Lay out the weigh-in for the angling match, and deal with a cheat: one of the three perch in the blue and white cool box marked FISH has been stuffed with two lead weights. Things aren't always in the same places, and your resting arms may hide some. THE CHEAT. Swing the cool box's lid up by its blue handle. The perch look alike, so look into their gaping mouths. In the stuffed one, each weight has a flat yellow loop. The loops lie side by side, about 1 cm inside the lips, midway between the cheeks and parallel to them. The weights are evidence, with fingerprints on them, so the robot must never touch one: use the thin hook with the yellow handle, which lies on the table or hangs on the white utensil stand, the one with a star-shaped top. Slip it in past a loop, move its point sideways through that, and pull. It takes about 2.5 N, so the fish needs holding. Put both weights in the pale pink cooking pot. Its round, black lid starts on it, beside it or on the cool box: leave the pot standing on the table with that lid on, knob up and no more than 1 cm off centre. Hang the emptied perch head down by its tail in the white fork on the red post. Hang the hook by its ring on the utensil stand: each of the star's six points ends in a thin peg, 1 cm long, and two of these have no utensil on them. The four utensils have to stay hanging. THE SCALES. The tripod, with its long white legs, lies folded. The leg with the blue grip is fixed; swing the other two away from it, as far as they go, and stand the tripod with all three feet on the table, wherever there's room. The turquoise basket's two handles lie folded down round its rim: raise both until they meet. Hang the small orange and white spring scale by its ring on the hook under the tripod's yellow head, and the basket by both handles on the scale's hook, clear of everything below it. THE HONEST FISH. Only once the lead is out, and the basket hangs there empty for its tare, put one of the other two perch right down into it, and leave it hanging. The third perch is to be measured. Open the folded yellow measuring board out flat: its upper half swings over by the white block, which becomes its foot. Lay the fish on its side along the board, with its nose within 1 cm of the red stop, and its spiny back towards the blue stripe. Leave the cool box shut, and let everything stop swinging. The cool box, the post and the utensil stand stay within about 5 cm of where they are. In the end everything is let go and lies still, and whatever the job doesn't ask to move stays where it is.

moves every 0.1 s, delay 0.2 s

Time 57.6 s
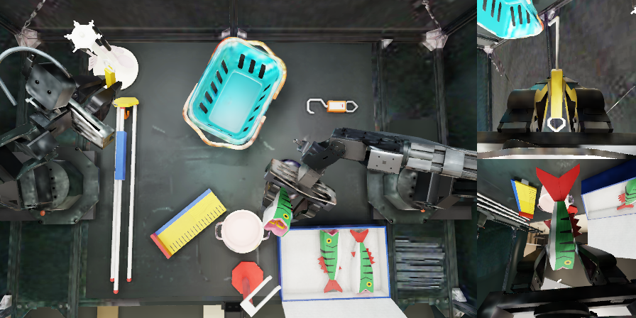C585 R520670237455563437588517455052 L448639296554551567425494565009

R469484522487506508490 L513481486496513497500
R466483522486506509490 L514479485495514496500
R468483519486506508490 L514481486495513496500
R468484518486506508490 L515479486496513495500
R465482519485506509490 L518478485496515495500
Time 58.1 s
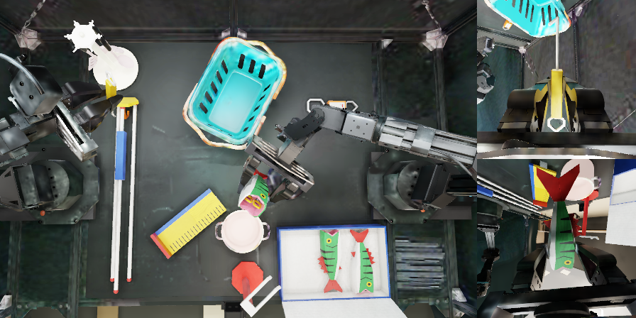C585 R507665246443545431581515444052 L452632288569553550442499581009

R468483517487505508490 L517480487496513496500
R467482517487506508490 L519481490495513496500
R464481518485507508490 L521482489495515496500
R467482516487506508490 L519485492495513496500
R468482517487507508490 L520485492495513496500
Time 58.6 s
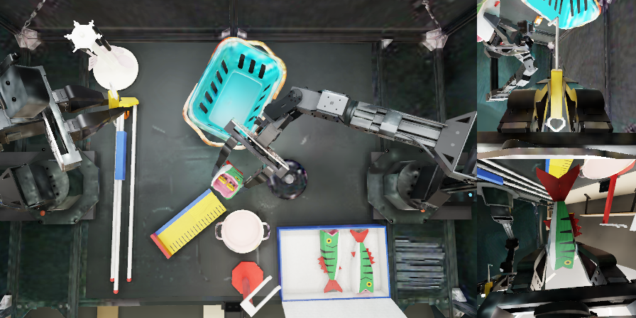C585 R493661253434526429575510434052 L457624281580551530463503593009

R466482519486508509490 L522485492496514496500
R469482518487507508490 L521487494496512496500
R469483521487509508490 L520488495496513496500
R468482524487510509490 L521489495496515496500
R472484522488509508490 L519490497496513496500
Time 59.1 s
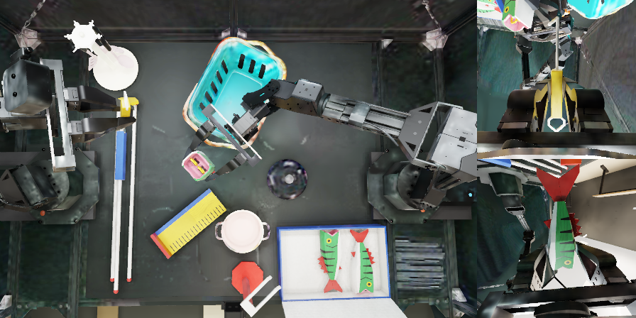C585 R479658261425507434567503425052 L464619276587549510485507599009

R484485513493505506490 L519490496496514495500
R493487506497503504490 L520489494497517495500
R497488502499501503490 L520489494496520494500
R498489501 L519489495496520493500
R499488500499501503490 L517490496495520492500
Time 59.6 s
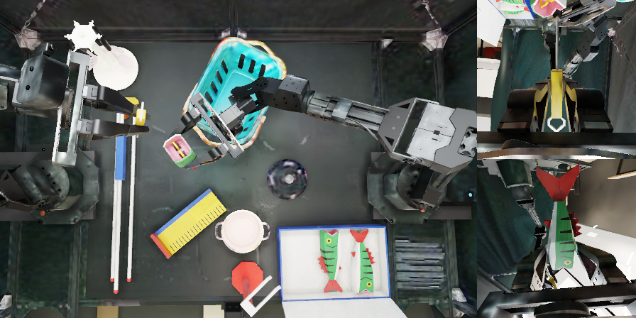C585 R473657266420498439561498420052 L470617272588545484514508599009

R499489500 L515491496495519492500
R499489500 L511492499496512494500
R500489500 L509493500496511494500
R500489500 L509492500496514492500
R500489499 L508493501496511493500
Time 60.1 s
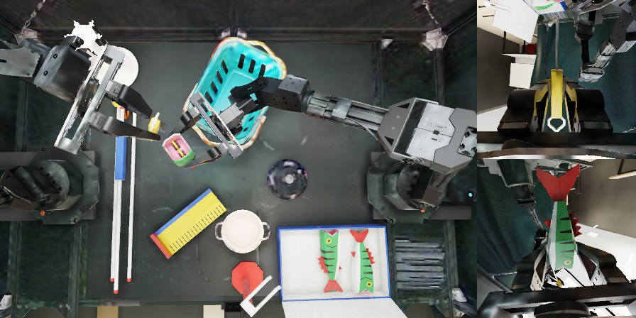C585 R472657266420498440560498420052 L475615268583538459541509591009

R500489500 L507493502496512492500
R500490499 L506493501496515491500
R500489500 L504494501495518490500
R500490499 L503493502494518489500
R500490499 L501494502493518488500
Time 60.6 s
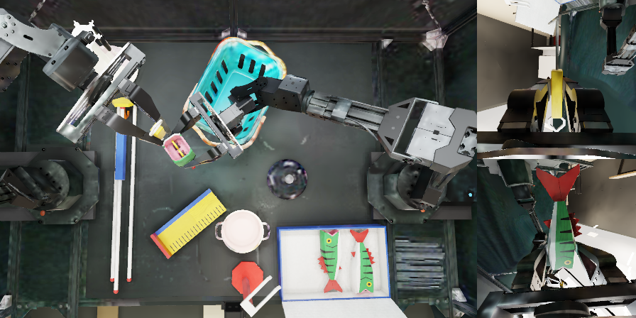C585 R472657266420498440560498420052 L476615266573528438563505577009

R500490499 L500494502493518487500
R500490500 L501495504494511491500
R500489500 L502495505496504496500
R500490499 L503495506498499498500
R500491499 L504495506499498498500
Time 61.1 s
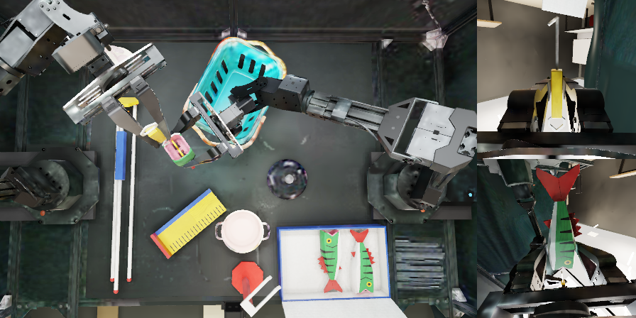C585 R472656267420497440560498420052 L475614265560516421580501560009

R500492499 L504495506499498498500
R500492499 L503495506498498498500
R500492499 L503496505498498498500
R501492499 L503496506
R501492499 L503496505
R500493499 L503496505
R500493499 L503496505
R500493499 L503496505
R500493499 L503496505
R501492499 L503498505
R501493500 L502499504
R501494500 L501499502
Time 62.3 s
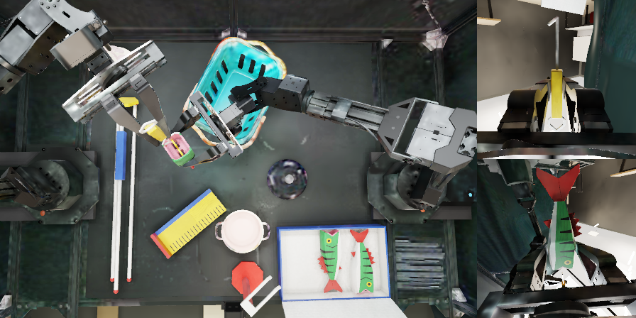C585 R472656267420497440560498420052 L476613266560515422579500561009

R501493499 L501499501
R501493499
R501493499
R501493499
R501493499
R500495499
R500497499
hold
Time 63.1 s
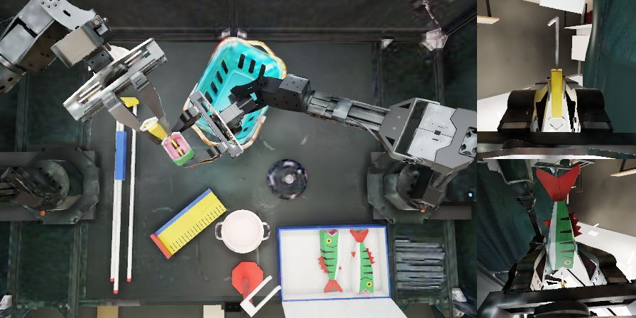C585 R472655267420496441560498420052 L476613266561514422579500562009

hold
hold
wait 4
L502509497
L505518495
L507525492
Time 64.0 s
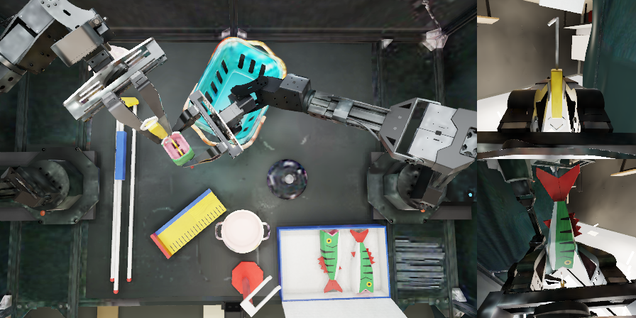C585 R472654267420496440560499420052 L476613267561514422578499562009

L507528489
L505521490
L502517493
L501516496
L501517496
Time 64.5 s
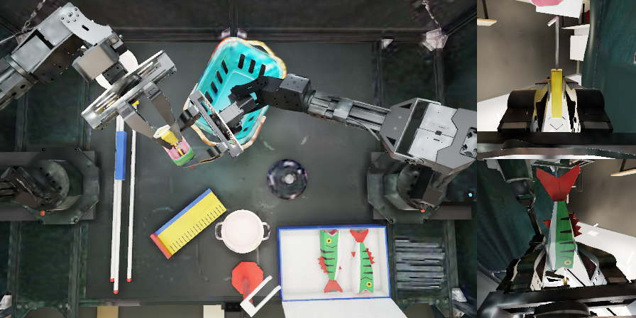C585 R472654267420496440560499420052 L479621265562514423578499563009

L500517496
L500513496
L500512497
L500512496
L501513497
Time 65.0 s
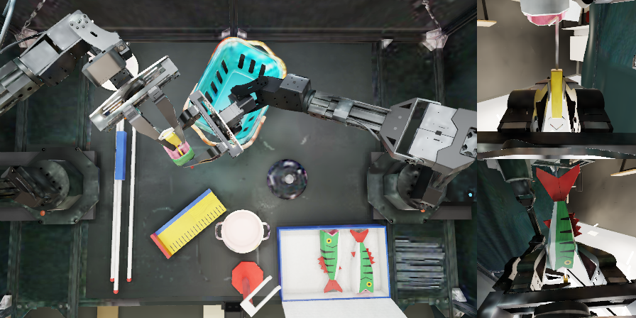C585 R472654267420496440560499420052 L479626265562514423578499563009

L500510496
L500509496
L500510496
L500511496
L500510495
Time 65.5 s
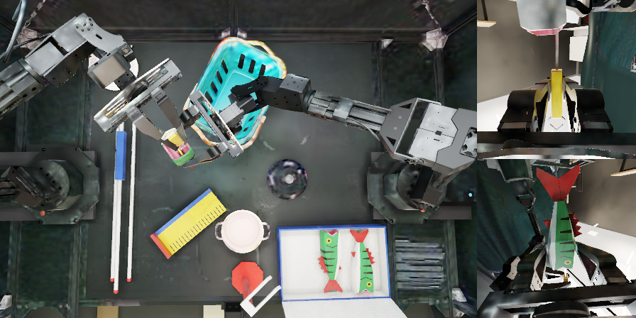C585 R472654267420496440560499420052 L480629266563514423578499563009

L500507495
L500506495
L499505495
L499505495
L499504495
L499504495
L499504496
L499504496
L499504495
L499504495
L499504495
L499504495
L499504495
L499503496
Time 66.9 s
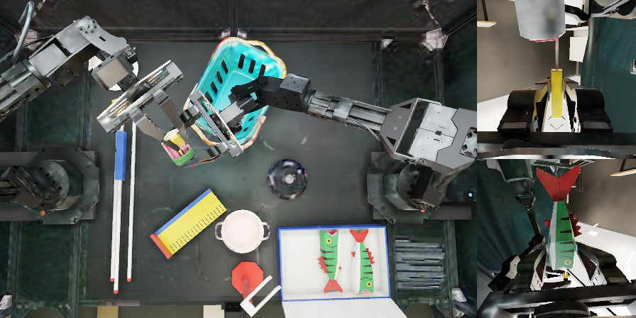C585 R472654267420496440560499420052 L480630266562514423578499563009

L500502498
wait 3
L499500498
L497500497
L495499496
L493498495
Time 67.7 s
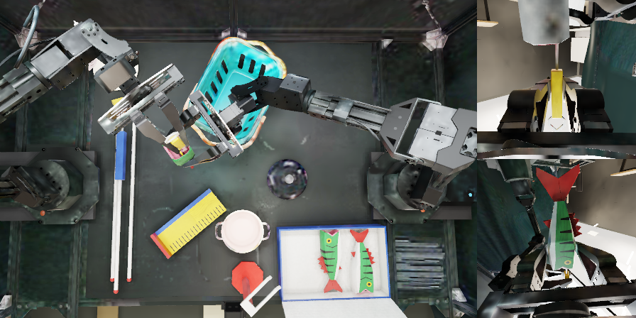C585 R472654267420496440560499420052 L480631265562514422578500562009

L491499494
L491498494
R500501502 L493494496
R500500502 L496490498
L497486499
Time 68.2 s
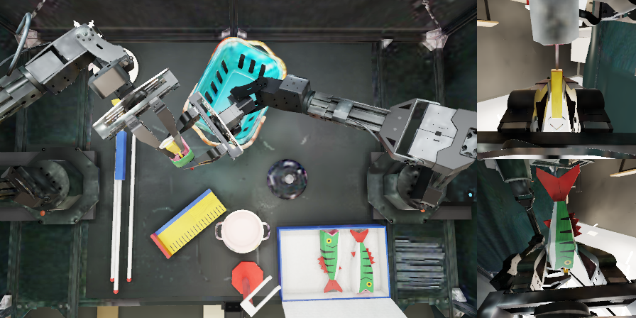C585 R472654266420496440560499420052 L478631263562514422578500562009

R501501502 L497482499
R501500503 L497480499
L497479499
R500501502 L497478499
R500505501 L496477499
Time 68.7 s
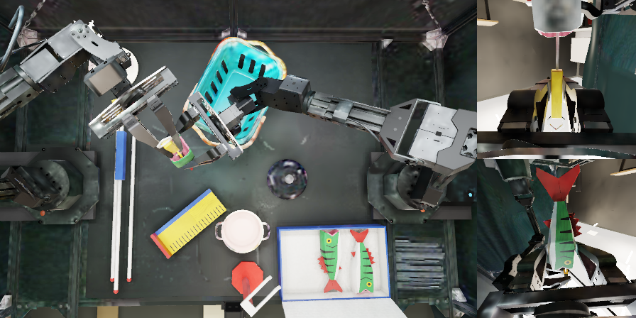C585 R472653266420495440560499420052 L478627263562514423578502562009

R500508501 L496472499
R500511502 L495468498
R501514502500499497490 L495465498501501497500
R500519501501499496490 L495463498501501496500
R500524501501499495490 L495461498500500496500
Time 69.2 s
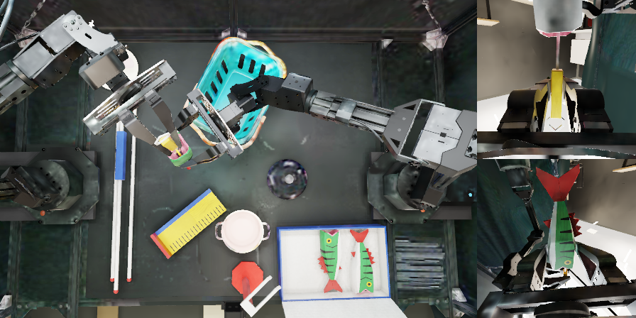C585 R472648266420491440560501420052 L478622263561516422578503562010

R499529502501500493490 L495459498500500495500
R499534502501500492490 L495465498500500495500
R498538502501500491490 L495471498500500494500
R497541502501500491490 L495475497499500494500
R497542502501500491490 L495476497499500494500
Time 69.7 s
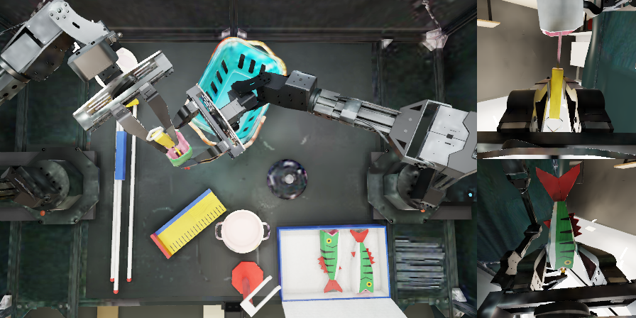C585 R473642266421488440560504420052 L478616263561518423578504562010

R497542502501500491490 L495476497499500494500
R497542502501500491490 L495476497499500494500
R497542502501500491490 L495476497499500494500
R498541503501500491490 L495476497499500494500
R498541502501500491490 L495476497499500494500
R498541502501500491490 L495477497499501494500
R498541502501500491490 L495477497499501494500
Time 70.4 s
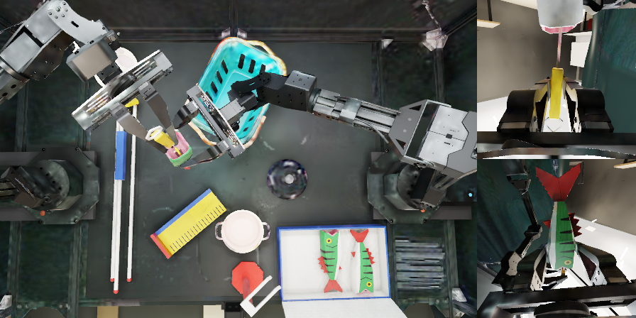C585 R473643266421488440560503420052 L478616263560518423578504562010

R498541502501500491490 L495477497499500494500
R498541502501500491490 L496478497499500494500
R498541502501500491490 L496478497499500494500
R498539502501500491490 L496478497499500494500
R498539502501500491490 L496478497499500494500
R498540503501500491490 L496478497499500494500
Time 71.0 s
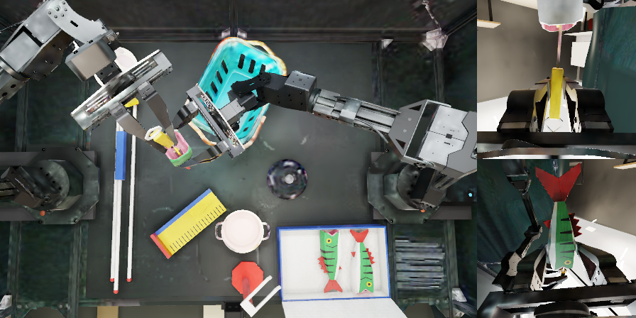C585 R473643266421489440560503420052 L478616263560518422579504562010

R498532502500500493490 L496487499500500497500
R498520501499500496490 L500501503
R498518499499499497490 L501505504
R498518499499499497490 L501506504
R499516499499500497490 L501506504
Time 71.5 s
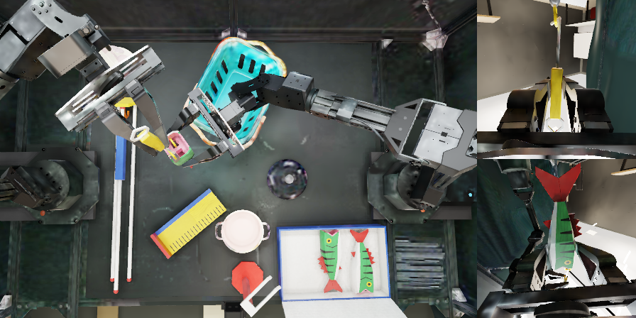C585 R472650266420494440560501420052 L476608262560513421579499561010

R499515500499500497490 L502506504
R498515500499500497490 L502506504
R499514500499500497490 L502507504
R499514500499500497490 L502507504
R498515500499500497490 L502507504
R498515500499500497490 L502507504
R499514500499500497490 L502507504
R499514500499500497490 L501506503
R498515500499500497490 L501506503
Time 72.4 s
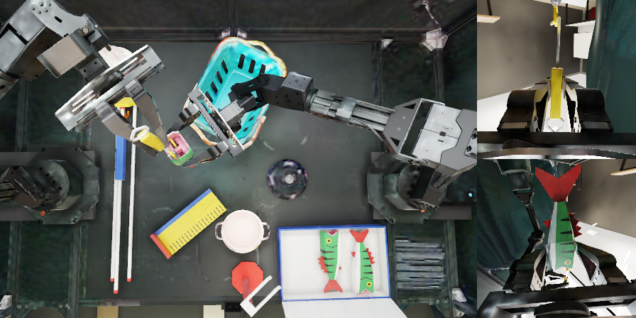C585 R472650266420494440560501420052 L476608262561513422579499561010

R498515500499500497490 L501504502
R499514500499500497490 L501504502
R499514500499500497490 L501504501
R498515500499500497490 L501504501
R498515500499500497490 L501504501
R499514500499500497490 L501504501
R499514500499500497490 L501503501
R498515500499500497490 L501503501
R498515500499500497490 L501503500
R499514500499500497490 L501503500
R499514500499500497490 L501493500
R498515500499500497490 L501483500
R498515500499500497490 L509490492500498501500
R499514500499500497490 L516501482501497501500
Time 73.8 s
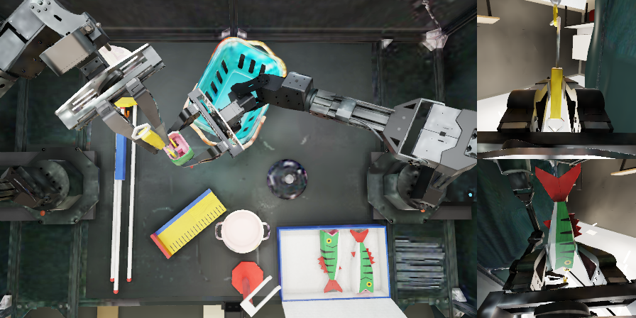C585 R472650266420494440560501420052 L476607262561514422579500562010

R499514500499500497490 L519514473502496501500
R498515500499500497490 L518523468502497502500
R499514500499500497490 L513520476502497501500
R499514500499500497490 L512523478502497501500
R498515500499500497490 L512526476502497501500
